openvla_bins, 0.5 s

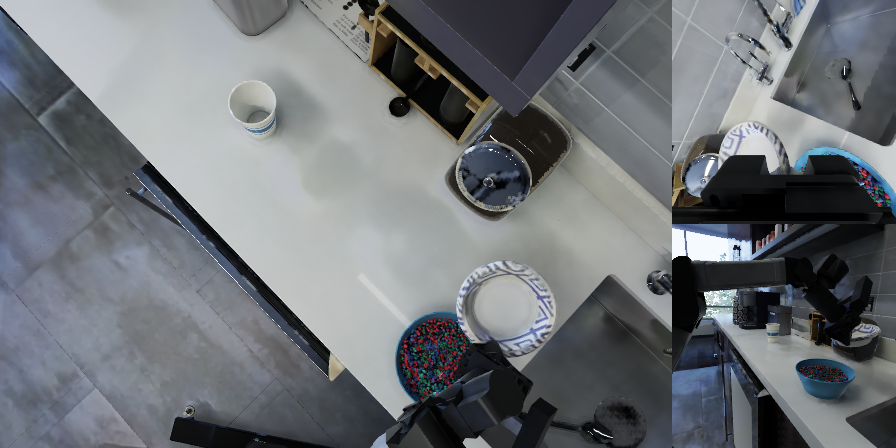R 247 199 835, 71 -18 68, -18 89 42, 12. Camera 1178, 0 -19 -98

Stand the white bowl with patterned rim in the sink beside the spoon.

161 165 128 128 132 149 0
